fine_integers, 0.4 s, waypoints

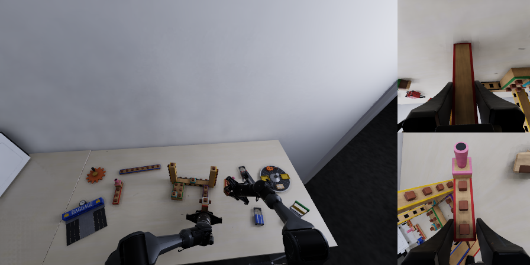R 344 -182 127, 35 48 -80, -54 -59 -60, 31. L 248 -52 83, 59 -9 -80, 13 99 -1, 31. Camera -40 7 971, 69 -4 -72, -3 -100 2
34410,-18191,12711,-23530,8835,-2215,3078,24817,-5170,8284,1602,25004,-718,3116

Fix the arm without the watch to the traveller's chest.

31746,-16136,13430,-21344,11798,868,1814,25445,-5662,9464,1528,24754,-993,1816
